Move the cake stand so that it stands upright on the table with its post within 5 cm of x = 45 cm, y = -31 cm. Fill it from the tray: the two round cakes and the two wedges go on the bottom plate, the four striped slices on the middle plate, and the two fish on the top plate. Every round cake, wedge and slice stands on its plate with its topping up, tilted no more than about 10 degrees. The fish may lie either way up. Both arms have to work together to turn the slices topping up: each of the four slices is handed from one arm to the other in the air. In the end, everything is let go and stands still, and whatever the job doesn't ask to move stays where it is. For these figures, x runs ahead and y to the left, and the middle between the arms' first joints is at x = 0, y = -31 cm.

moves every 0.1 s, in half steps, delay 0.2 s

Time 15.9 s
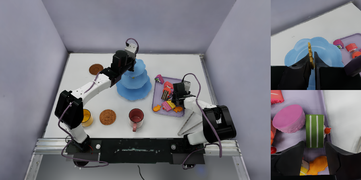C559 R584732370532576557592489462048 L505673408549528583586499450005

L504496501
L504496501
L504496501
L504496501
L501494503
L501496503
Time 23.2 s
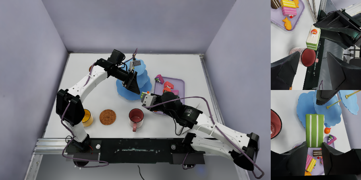C559 R527685349439547564531440574031 L511676356588541478517428433064

L500506500
L502504501
L502504501
hold
hold
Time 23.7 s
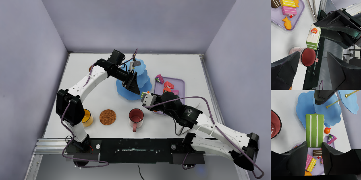C559 R527685349440547564532440573031 L511677356588542478517428433064

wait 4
L503502503501502498500
L505504504499504497500
L509508503495510492500
L514512503490516486500
L521514501487518483500
L526512499487518483500
L530504494491516484500
L533496491497512484500
L536496494501510485500
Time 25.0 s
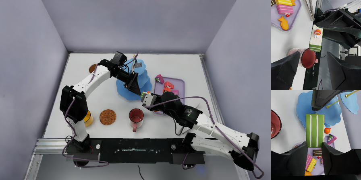C559 R527685349440547565532440573031 L513680356588537471512423438064

L536498496500506489500
L527504497496504492500
L521508495495502496500
L513508498495502496500
L509506499
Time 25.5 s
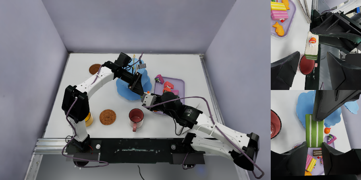C559 R527685349440547565532440573031 L519680354589533467505423436064

L506504502
L504506501
L503506499
L503506499
L503506499
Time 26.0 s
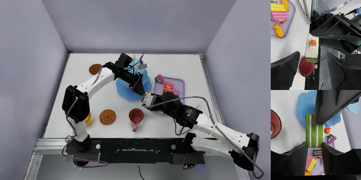C559 R527685349440547565532440573031 L520680354589532468505423436064

L503504499
L502506501
L500506500
L500506500
hold
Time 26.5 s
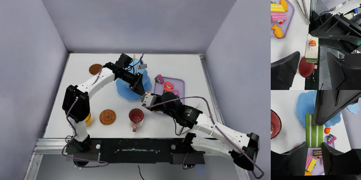C559 R527685349440547565532440573031 L520680354589531466503422437064

hold
hold
L500500500500500500460
L500500500500500500460
L500500500500500500460
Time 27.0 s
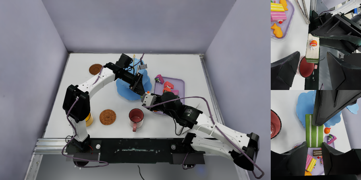C559 R527685349440547565532440573031 L520681354589531466503422438059

L500498500500500500473
L500498500500500500474
L500498500500500500475
L500498500500500500476
L500498500500500500476
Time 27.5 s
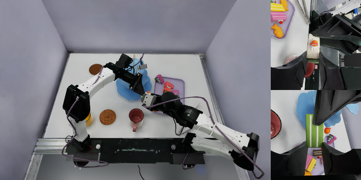C559 R527685349440547564532440573031 L520681354589531466503422438025

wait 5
R502500501
R512494491501500498516
R521490484499502496516
R539482476498508499515
R556476469497514501500 L497498501
R578494490490536509500 L476488515514496497490
R593520513483554513500 L454478528525492494490
R598554552473582522500 L418476545548486490490
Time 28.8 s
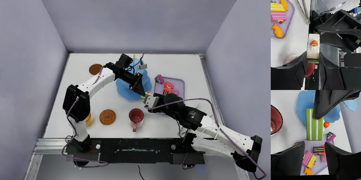C559 R531683346441546566534440572046 L520681354589531466503422438025

R599582578466602530500 L383474560565482485490
R585586595464616540500 L351480552580482480490
R569566604469622550500 L338490543587484476490
R561566601473626552500 L337522545585488478490
R560562598475630551500 L343542552580492478490
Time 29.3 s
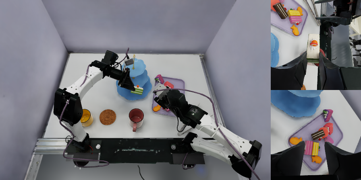C559 R546691357472552581574458553046 L503678363594531484506440420025

R558552598481630553500 L361546579578494479490
R557564595480628550500 L377544600573496480490
R558578574481612542500 L409546622564498481490
R559586553480598533500 L433536639562500482490
R544566526489566524500 L460526639554502486490
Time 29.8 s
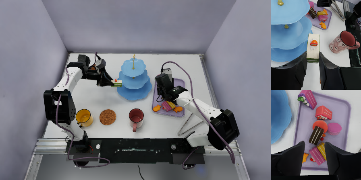C559 R555706378516567573599486491046 L473686378597522506511476403025

R529544515496542516500 L476518636546502489490
R517520500502522507500 L487510600531500492490
R511510498501512503500 L491504565520498492490
R512510496500508500500 L495494532513498494490
R515510493497508497500 L495488519508498495490
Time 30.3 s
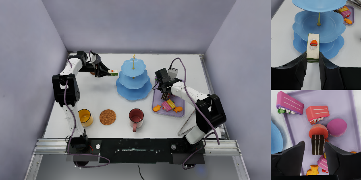C559 R559716385529574561591499459046 L466695403598514510510500400025

R516510491497506497500 L494490511
R517512489495506496500 L494492506
R517512489496506494500 L494494504
R517512489496504494500 L494494504
R515512488496504494500 L494494504
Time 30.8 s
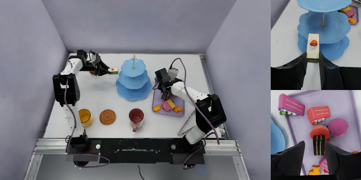C559 R559716385528573562591501458046 L466695405599513511510504401025

R514510490496502494500 L492496504
R512508491495502496500 L495498502
R509506493 L497498501
R506504496
R503502497
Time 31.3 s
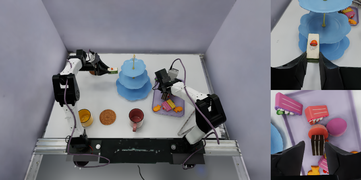C559 R560717384530574561590499457046 L465694406599511511511504401025

hold
hold
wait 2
R500504500499498497506 L510498502502502501490
R502510501496496494506 L518498502502504501490
R503520503496496494500 L535500504503508503490
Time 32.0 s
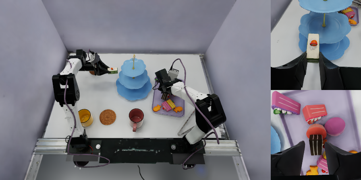C559 R561717384531574560590498456046 L465694406599511511511504401025

R504528508496494494500 L547500504503510503490
R506534506497496497500 L558504504502510505490
R505534510 L560510505500510506490
R500524513 L556522505497508508490
R494514517506496502500 L552532502495504509490
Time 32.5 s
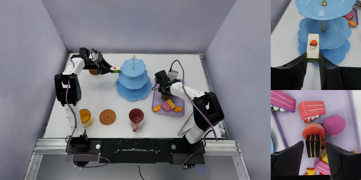C559 R562723383533576556590493457052 L471693407599511507506506400025

R489502519506496502500 L551538501494504511490
R489496519506496502500 L553544500492502510490
R490494516506496502500 L551538501495502509490
R490492516506496502500 L549542505497500509490
R490490516506496502500 L544542507497498508490
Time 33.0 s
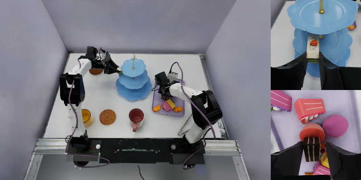C559 R563727383534576555590492456052 L482694407599511500500504400025

R491490514506496502500 L542544509499496508490
R491490514506496502500 L535548508499494508490
R492492510505496504500 L530546511499492508490
R493494508 L522542516502488507490
R494494504 L513544517502486507490
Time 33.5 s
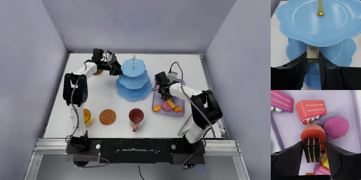C559 R563726384533575557590493457052 L490698406599511497497502400025

R496496501 L507542515499486508490
R496498499 L505534517502488507490
R496498499 L507514515504492506490
L509504510506496502490
L508506507503496503490
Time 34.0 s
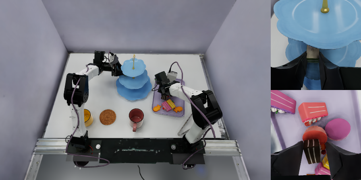C559 R562726385532575558590494458052 L492701408599511499499503400025

L508506507503496503490
L507508505503496503490
L507508505503496503490
L506510506503496503490
R502496501 L507510505503496503490
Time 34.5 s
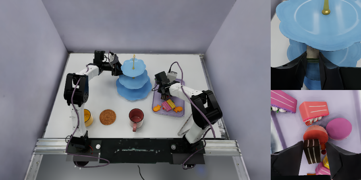C559 R562726385531575558591494458052 L492700408599510500499503400025

R502496501 L505510504502496505490
L503512503501496504490
L499512504501496504490
L497512503
L496510501
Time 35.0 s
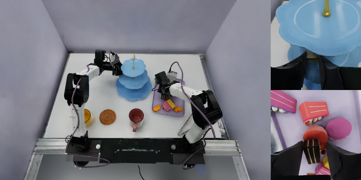C559 R562726385531575558591494458052 L493700408599511500500505400025

L496508499
L499506497
L499506496
L499504496
L499502497
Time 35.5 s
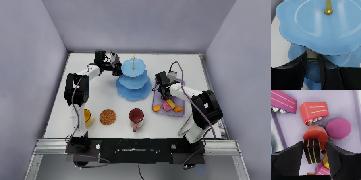C559 R562726385531575558591495458052 L493701409599512501501506400025

hold
hold
hold
R501500498499500497460 L503500499
R501500498499500497460
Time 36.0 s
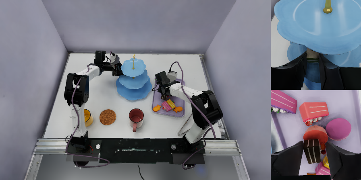C559 R562726385531575558591495458052 L493701409599513501501505400025

R501500498498500499460 L503500497
R501500498498500499460
R497480503502500501469 L501500498500500500514
R493458508506500502469 L501496498502500501513
R489432507508502503469 L495488502504500499512
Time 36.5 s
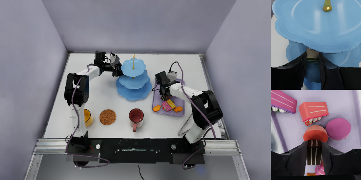C559 R562726384531575558591494458031 L493702408599513501501504400025

R487410506511504506490 L490478505
R489414496500510517490 L482472504505502498500
R492432482488516528490 L474466501505502498500
R485472458461528548490 L466460505508502496500
R480508437439536563490 L459456507508502495500
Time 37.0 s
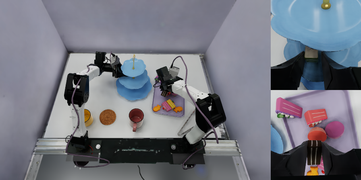C559 R561713386529574560590499457031 L493703407599514501500503400037

R464520412424544581490 L456454503508502495500
R443528392412548591490 L456454499506502494500
R423530366402552601490 L453454496506500494500
R410520355399556604490 L447452494506500494500
R399498361404558608490 L441450487506498494500
